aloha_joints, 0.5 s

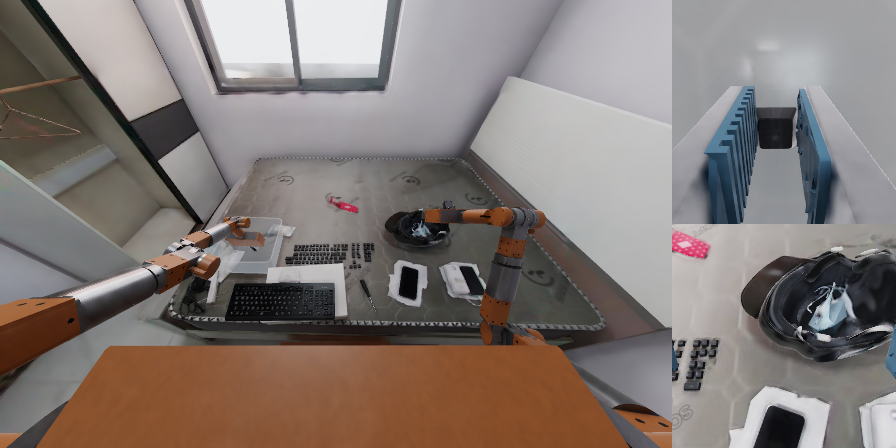R joints 127 -76 -82 -104 15 97 -3, 586 -395 384, 72 0 -69, -1 -100 -2, 88. L joints -140 -87 114 -10 -23 45 1, 680 449 49, 25 0 -97, -4 -100 -1, 15. Torso joints 44. Base. Camera 59 -2 898, 69 0 -73, 0 -100 0
[-2.440, -1.523, 1.983, -0.180, -0.394, 0.777, 0.014, 0.18, 2.220, -1.331, -1.429, -1.813, 0.261, 1.684, -0.054, 1.00, 0.044, 0.000, 0.000, 0.000]

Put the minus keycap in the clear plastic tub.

[-2.446, -1.520, 2.009, -0.183, -0.420, 0.786, 0.012, 0.00, 2.250, -1.329, -1.428, -1.821, 0.261, 1.722, -0.053, 1.00, 0.031, 0.000, 0.000, 0.000]
